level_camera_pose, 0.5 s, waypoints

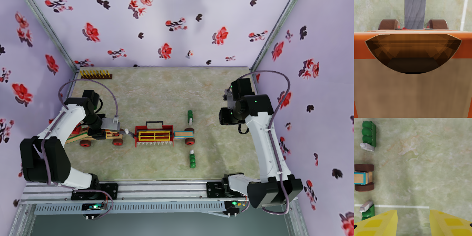R 229 681 373, -3 95 32, 100 0 9, 31. L -328 825 373, 12 99 0, 5 -1 -100, 38. Camera 912, 2 88 48, 100 -2 0
R557670343497595532600500509031 L418706343512599500505499400038

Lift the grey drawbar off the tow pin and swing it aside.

L417703343512599500505499400070
